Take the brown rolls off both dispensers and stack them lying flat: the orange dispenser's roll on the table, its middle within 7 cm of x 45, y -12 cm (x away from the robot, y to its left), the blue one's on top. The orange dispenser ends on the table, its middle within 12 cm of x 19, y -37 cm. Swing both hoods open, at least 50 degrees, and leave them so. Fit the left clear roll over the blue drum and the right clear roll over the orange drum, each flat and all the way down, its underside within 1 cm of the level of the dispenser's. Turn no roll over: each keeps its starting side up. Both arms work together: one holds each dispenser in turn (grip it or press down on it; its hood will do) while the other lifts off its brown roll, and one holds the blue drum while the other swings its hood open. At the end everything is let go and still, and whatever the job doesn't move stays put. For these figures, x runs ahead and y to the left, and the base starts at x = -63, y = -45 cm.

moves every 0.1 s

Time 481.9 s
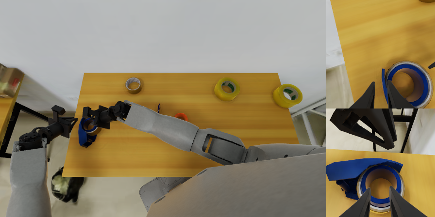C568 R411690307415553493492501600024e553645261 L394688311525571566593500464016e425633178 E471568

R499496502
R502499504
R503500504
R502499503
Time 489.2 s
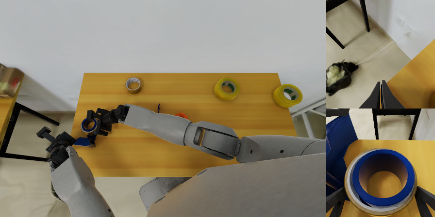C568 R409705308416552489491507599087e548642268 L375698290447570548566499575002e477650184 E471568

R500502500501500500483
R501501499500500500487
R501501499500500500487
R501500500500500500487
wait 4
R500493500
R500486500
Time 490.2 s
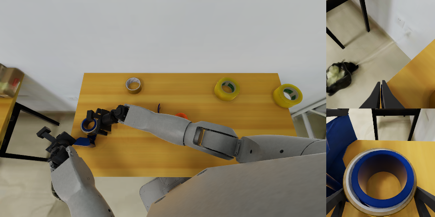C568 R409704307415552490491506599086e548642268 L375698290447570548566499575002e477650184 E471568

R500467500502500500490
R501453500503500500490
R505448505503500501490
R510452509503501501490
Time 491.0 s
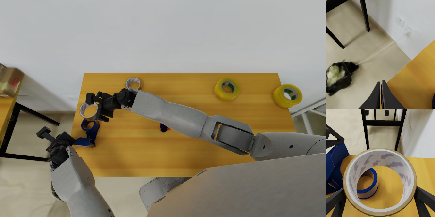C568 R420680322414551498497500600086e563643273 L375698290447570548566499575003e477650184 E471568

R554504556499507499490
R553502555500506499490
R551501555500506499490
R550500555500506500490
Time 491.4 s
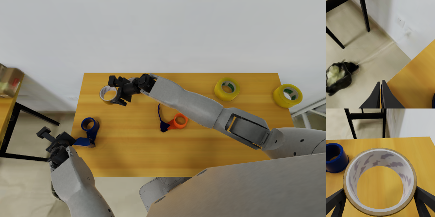C568 R440681343415552505506500600086e574642278 L375698290447570548566499575003e477650184 E471568

R549499555500506500490
R549501553500506499490
R543502545500506499490
R536502539500505500490
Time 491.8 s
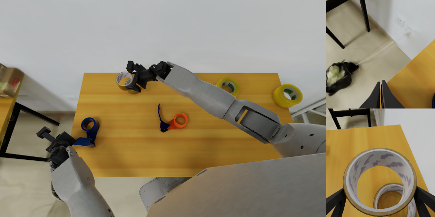C568 R455682361416553512514500599086e582640283 L375698290447570548566499575003e477650184 E471568

R523511524
R514520514
R506519506
R501514501e493501496
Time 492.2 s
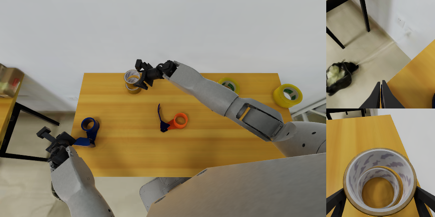C568 R463689369417553514516500599086e583639284 L375698290447570548566499575003e477650184 E471568

R497505499e494502496
R495499498
R498497499
R500497500
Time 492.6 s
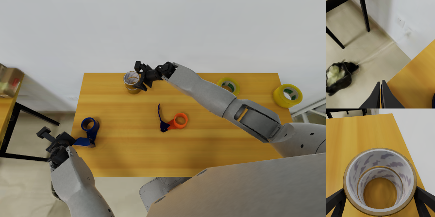C568 R462691368416553513516500599086e581639284 L375698290447570548566499575003e477650184 E471568

R501497501
R500498501
R500498500
R500498500
R500498501
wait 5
R500503501500501502490
R499508501500500504490
R500514500
R500517498
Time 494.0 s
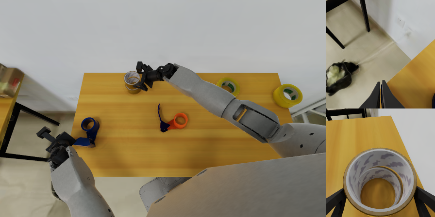C568 R462692369414550513516501599086e581640283 L375698290447570548566499575003e477650184 E471568

R498509497500500500514 L500499500500500500515
R498502498500500500505 L500499500500500500515e497499496
R498500498 L500499500500500500513e496499496
R498500498
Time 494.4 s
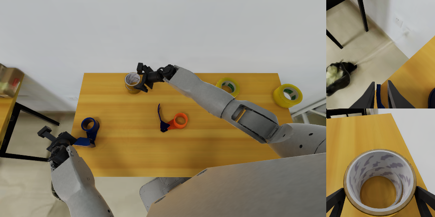C568 R463695369414549513516501599089e580640283 L376698291448570549567498574016e476650184 E471568

R499501499 L498499498
hold
R499500498
hold
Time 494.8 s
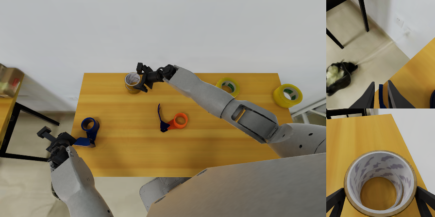C568 R462694369414549513516501599089e580640283 L376698290448570548566498575016e476650183 E471568

hold
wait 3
R506496499 L501492499
R513493498 L502485498
R525488497 L504474496501502500500
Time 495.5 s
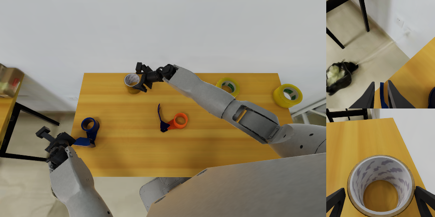C568 R462691367413548513515501599089e582640282 L376695290448570548567499575016e476649181 E471568

R538489497 L503467494502504501500
R539491499 L500465483504513503500
R532493499 L498467474505521504500
R536491498499502498500 L494473464505526506500e448477416
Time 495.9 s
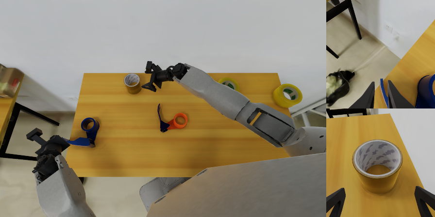C568 R475688366414549514516501599089e594640279 L377683285454565560578496563016e471648169 E471568

R545488497499502498500 L493476461506529507500e442468413
R563493499499504495465 L495478465506529506500e445465422
R577502502498507492465 L497479467506528506500e450463431
R581505501497508491478 L497483472504523505500e460468446
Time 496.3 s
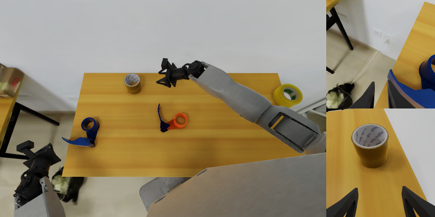C568 R497685367418554518523502597054e611637274 L376678277468558574591497541016e458641149 E471568

R578504499496507491500 L498487478503517504500e470474461
R576502499496507491500 L499493487501509502500e484485480
R576502501497507491500 L500498496
R577501501498507492500 L504499503
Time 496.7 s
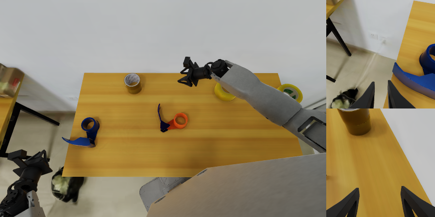C568 R526685368426563523533504594053e629630268 L374676271474557578595501531016e450635140 E471568

R577503499497507491500 L504500503
R577503498496507491500e538477481 L502499502
R576502498496507491500e535477481 L502498502
R575502498497507492500 L501498502
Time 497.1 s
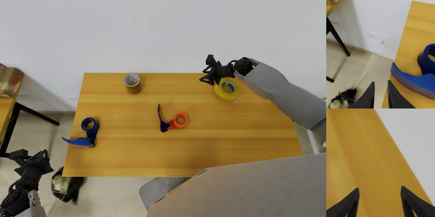C568 R555685369436571529543503590053e643622262 L374676271475557578595500531016e451635140 E471568

R574503496496507492500
R575503497496507491500
R574502498496507491500
R569501498496506492500
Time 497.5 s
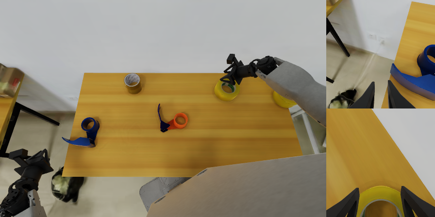C568 R583685369446578531552502585053e654613256 L374675272475556579595500530016e451635140 E471568

R564501497497506493500
R552505498497505494500
R541507499497504495500
R521517502498502497500
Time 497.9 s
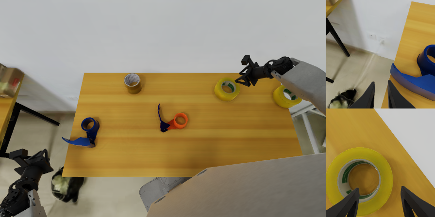C568 R602688368454583531558501582053e659608253 L374675272475556579595500530016e451635141 E471568

R506521507
R497517510
R496510510
R499503507
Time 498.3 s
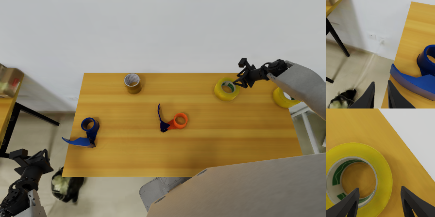C568 R601695370455584531558501582053e656610256 L374675272475556579595500530016e451635140 E471568

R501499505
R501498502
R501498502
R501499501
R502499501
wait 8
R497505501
